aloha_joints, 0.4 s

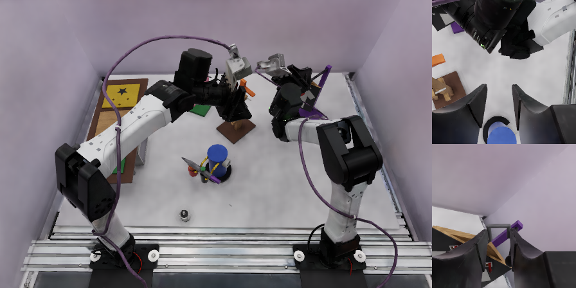R joints 19 114 66 65 43 -58, 530 -266 241, 89 -41 20, -42 -56 71, 29. L joints -36 100 96 -25 37 9, 333 -60 284, 20 -90 -38, -95 -28 15, 34. Camera -133 7 827, 54 2 -84, 1 -100 -3
[-0.636, 1.741, 1.675, -0.437, 0.651, 0.162, 0.39, 0.332, 1.995, 1.152, 1.126, 0.753, -1.008, 0.33]

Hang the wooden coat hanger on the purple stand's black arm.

[-0.551, 1.791, 1.722, -0.495, 0.591, 0.165, 0.73, 0.317, 1.959, 1.099, 1.172, 0.722, -0.999, 0.00]
